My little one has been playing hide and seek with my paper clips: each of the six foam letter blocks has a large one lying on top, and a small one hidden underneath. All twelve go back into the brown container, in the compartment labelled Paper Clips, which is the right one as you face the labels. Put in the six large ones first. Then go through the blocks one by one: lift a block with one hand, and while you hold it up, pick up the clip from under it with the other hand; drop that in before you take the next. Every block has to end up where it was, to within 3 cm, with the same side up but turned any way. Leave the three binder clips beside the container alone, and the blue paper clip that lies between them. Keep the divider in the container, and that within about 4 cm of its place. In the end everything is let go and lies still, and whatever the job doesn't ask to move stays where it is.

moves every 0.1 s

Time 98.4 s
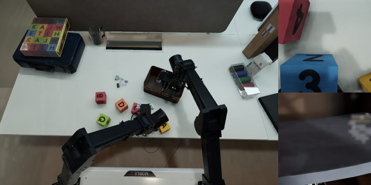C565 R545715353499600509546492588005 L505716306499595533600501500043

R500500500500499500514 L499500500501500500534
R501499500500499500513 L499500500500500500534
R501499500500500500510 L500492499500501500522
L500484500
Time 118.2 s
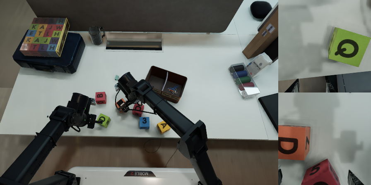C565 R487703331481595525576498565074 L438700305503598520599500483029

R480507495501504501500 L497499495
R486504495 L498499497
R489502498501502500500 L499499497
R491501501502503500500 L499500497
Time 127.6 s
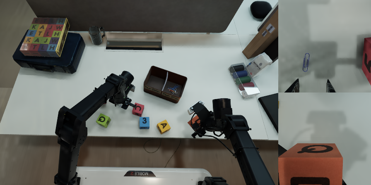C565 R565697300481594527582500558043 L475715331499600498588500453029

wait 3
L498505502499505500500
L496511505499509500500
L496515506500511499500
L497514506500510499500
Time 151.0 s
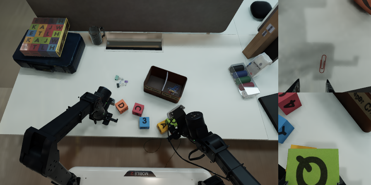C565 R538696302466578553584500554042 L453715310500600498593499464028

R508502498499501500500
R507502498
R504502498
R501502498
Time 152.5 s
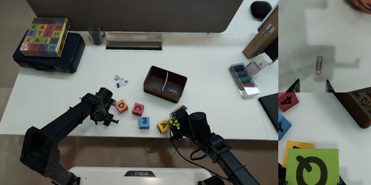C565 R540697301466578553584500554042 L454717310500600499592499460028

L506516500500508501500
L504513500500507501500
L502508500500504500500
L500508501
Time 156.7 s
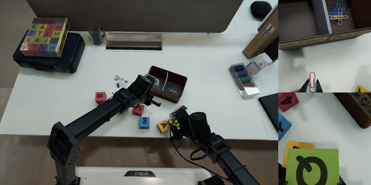C565 R540697301466578553584500554042 L513693336544580541580486441006

L535491521507500495496
L535491521507500495496
L535491521506500496496
L535490521506500496496
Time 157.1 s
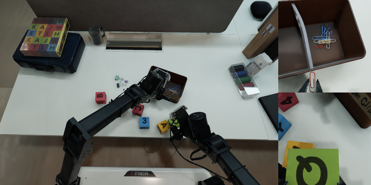C565 R540697301466578553584500554042 L527690343548575545578486440006

L534493520505500497496
L533496519505501498496
L532502518504501499496
L532507517504500499496
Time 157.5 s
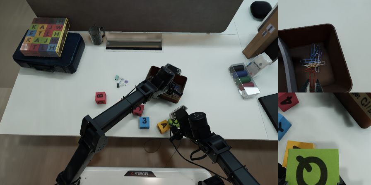C565 R540697301466578553584500554042 L538689349551571548577486438006

L519507511
L514513508
L512513510502500499496
L513515510
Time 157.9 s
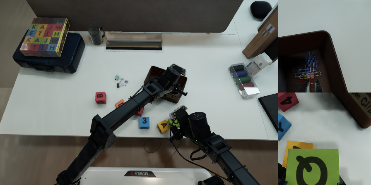C565 R540697301466578553584500554042 L545694352551571549577487438006

L510510507
L507507505
L505507504
L506509505
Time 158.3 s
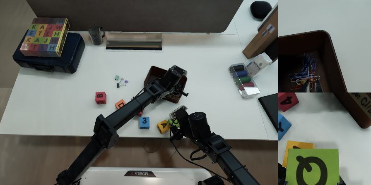C565 R540697301466578553584500554042 L547698353552570549577487437006

L505510504
L505508504
L505504505503500499496
L505506505503500499496
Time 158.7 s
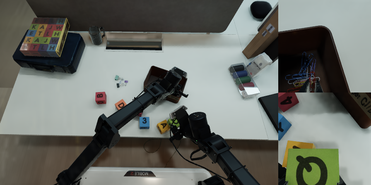C565 R540697301466578553584500554042 L548701353552571548577487437006

L505505505503500499496
L504503504
L502501503
L502499503
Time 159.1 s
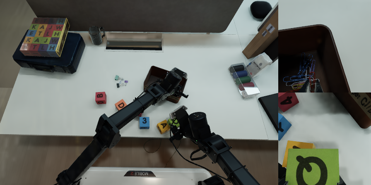C565 R540697301466578553584500554042 L549703353552571548577487437006

L502499503
L502497504
L502497504
L501498503
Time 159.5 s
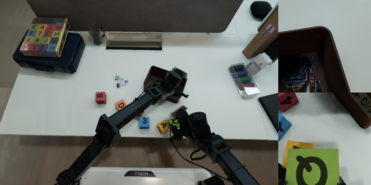C565 R540697301466578553584500554042 L549703354552570549577487437006

L501499502
hold
hold
hold
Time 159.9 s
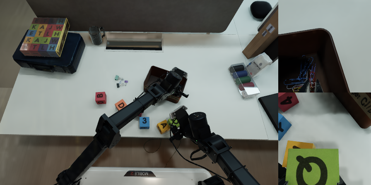C565 R540697301466578553584500554042 L549703354552569550577488437006

hold
hold
L500499500500500500514
L500499500500500500514
L497492500500499500510
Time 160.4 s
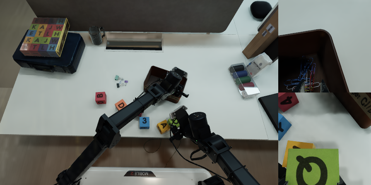C565 R540697301466578553584500554042 L549702354552569550577488437017

L495485499
L489474498498498499500
L484464497497497497500
L475463497496496496511
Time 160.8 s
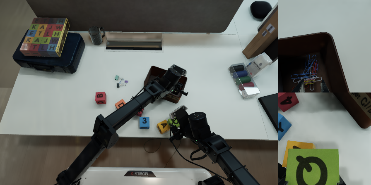C565 R540697301466578553584500554042 L545695354551570550578486439020

L470471496495495497511
L466484495495495498506
L464491493495495498500
L463494494495496498500
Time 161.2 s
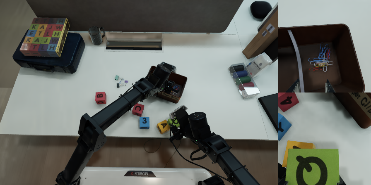C565 R540697301466578553584500554042 L534690352549572549581483444028

L464495495496495497500
L464498495496495498500
L465499494496495498500
L464499494495496498500
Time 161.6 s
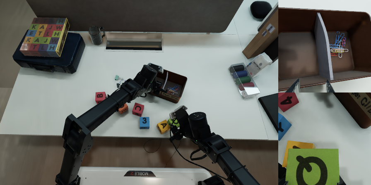C565 R540697301466578553584500554042 L518691350546575547585479451028

L464498494495496498500
R492500501500499500500 L464499494495495499500
R484500502500497500500 L464500494495495500500
R473499504500496500500 L464502493495495500500
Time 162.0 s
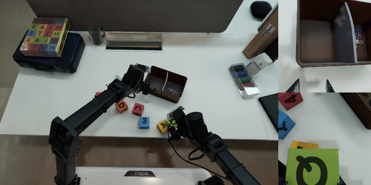C565 R538698301466579551583500556042 L506691349543577546587477457028

R467497506501495500500 L463503492494495500500
R464497506501495500500 L463503491494495500500
R464498506501496500500 L463503491494495501500
R464497506501496500500 L462503491493495501500
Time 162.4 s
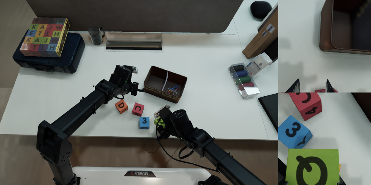C565 R523698302462580547578500563042 L490692346538581544591476466028

R464497506501496500500 L462504491493495502500
R464497506501496500500 L462504490493495502500
R464498506501495501500 L462504490494496502500
R464498506501495501500 L463504489494496502500
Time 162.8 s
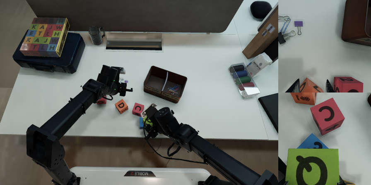C565 R512698303459580544573500568042 L477693345533585542593476473028

R463498506501495501500 L463504490493496502500
R462498505501495501500 L463505490493495503500
R463498505501495500500 L463505489493495503500
R463498505502495500500 L463505488493495503500
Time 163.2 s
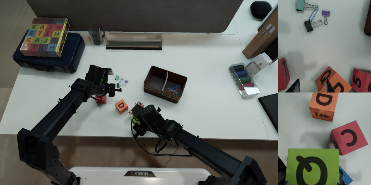C565 R498699305456580540568501574042 L463695343527588538596478482028

R464498505501495500500 L463505489493495503500
R464499504501495501500 L463505489493495504500
R464499503501495501500 L463505488493495504500
R464499503501494500500 L462505488493495504500
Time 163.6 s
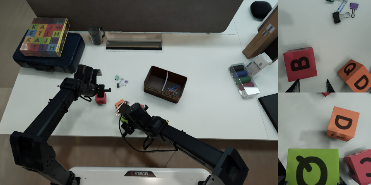C565 R483699307453580537562500578042 L448696341520592533598482491028

R464499503501494500500 L462505488493494504500
R464499503500494500500 L462505488493494505500
R464500501500494500500 L463505488494494505500
R464501501500494500500 L462504489494494505500
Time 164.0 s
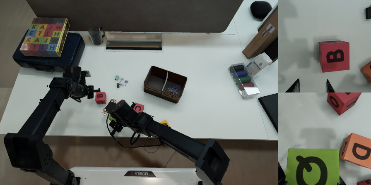C565 R469699309450579534557500582042 L434698338512595529599488500028

R464502501500494501500 L462504489494494505500
R465508501500493501500 L462504489493494505500
R468512500501493501500 L463504489493494505500
R480509499501496500500 L477504491495497504500
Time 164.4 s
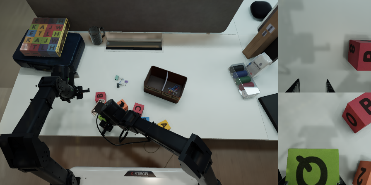C565 R458704309448580530550500586042 L420698336503597524599494508028

R485511499501496501500 L484504492496498503500
R487512501501496502500 L488504494496498502500
R487516502501496502500 L486504493496497502500
R491509501501497501500 L490503494497498501500
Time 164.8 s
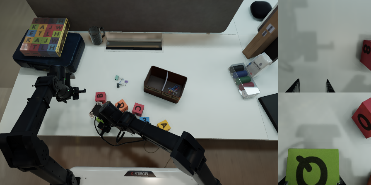C565 R455709309446580528547500588042 L416699335500598522599498511028

R494505501 L494502494497499500500
R495505501 L496502495497499500500
R496507501 L496502495497499500500
R498509500500498501500 L496502495
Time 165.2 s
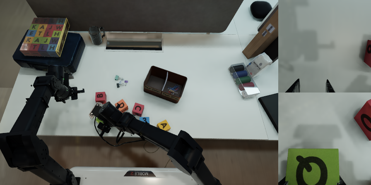C565 R454712309446579528546500589042 L414699335499598521599498512028

R498508500 L495502495
R497506500 L496502495497499501500
R497507500 L496502495
R497506500 L497502495
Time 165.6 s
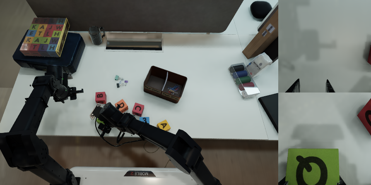C565 R453715309445579527545500589042 L412699335498598521599500512028

R498503500 L498502495
L499502495
R498499500 L499502495
R498499500 L500502495
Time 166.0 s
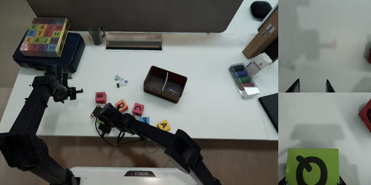C565 R453716309445579527545500589042 L412699335498598520599500512028

R498499500 L500502496
L500502496
L500501497
hold
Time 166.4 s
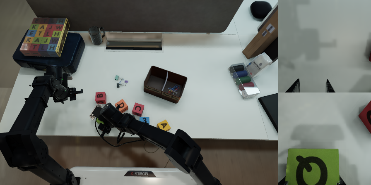C565 R453716309445579527545500589042 L412699334498598519599500512028

hold
hold
hold
R500499499501499500533
R500499500501499500533
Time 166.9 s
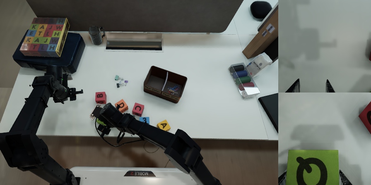C565 R453716310444578528545500590053 L412700334498598519599500512028

R500492500500499501522
R500484499
R500473502500495504500
R499463506501491507500
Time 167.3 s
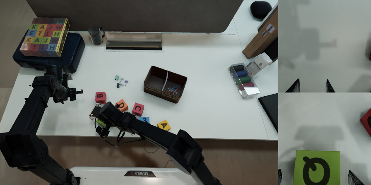C565 R453713309443578525542501591075 L412700334498598519599500512028

R498465516501488509500
R499472524501488509500
R499486529501489509500
R499499530501489508500
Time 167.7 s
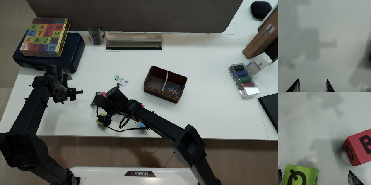C565 R452702319429568517528505596075 L412700334498598519599500512028

R497506529502488508500
R496504530503488510500
R497500519502492507500
R497500517502493507500
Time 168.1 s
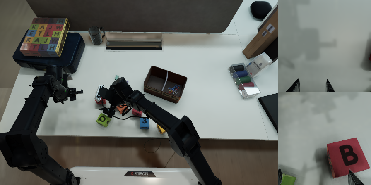C565 R451705329422561510517505598075 L412700334498598519599500512028

R495499516502492507500
R497501518502493507500
R501502512501496504500
R501500510501497503500
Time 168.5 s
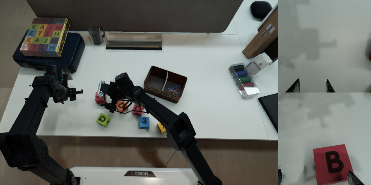C565 R450706335417556507511504599075 L412700334498598519599500512028

R497498508501496504500
R499500508500496504500
R501502508500497503500
R501501507500497503500
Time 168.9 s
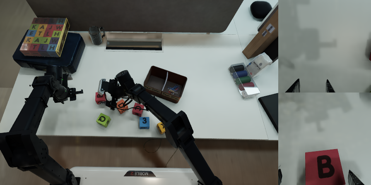C565 R450706338415552504507503600075 L412700334498598519599500512028

R500500506500497503500
R500500506500497503500
R501500505
R501500502
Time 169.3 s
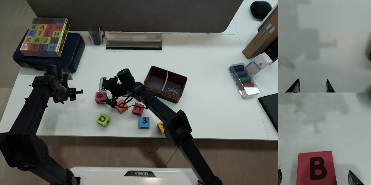C565 R449707341413549503505502600075 L412700334498598519599500512028

hold
hold
hold
hold
hold
